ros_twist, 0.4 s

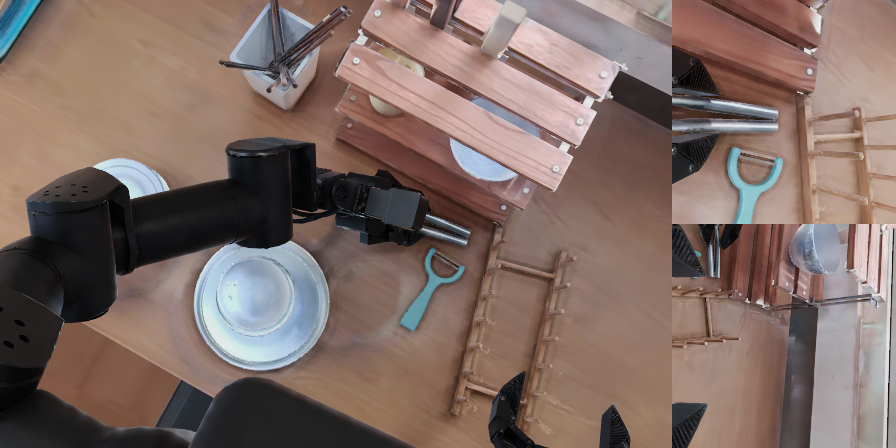R 271 -230 267, 81 11 -57, 15 -99 1, 103. L 404 16 20, 26 -55 -79, -96 -25 -14, 35. Camera 164 22 1275, 14 8 -99, 49 -87 0

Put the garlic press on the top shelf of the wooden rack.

right_twist: {linear: {x: 0.000, y: 0.000, z: 0.000}, angular: {x: 0.00, y: 0.00, z: 0.00}}
right_gripper: {position: 0.103}
left_twist: {linear: {x: -0.037, y: -0.001, z: 0.101}, angular: {x: 0.00, y: 0.00, z: 0.00}}
left_gripper: {position: 0.000}
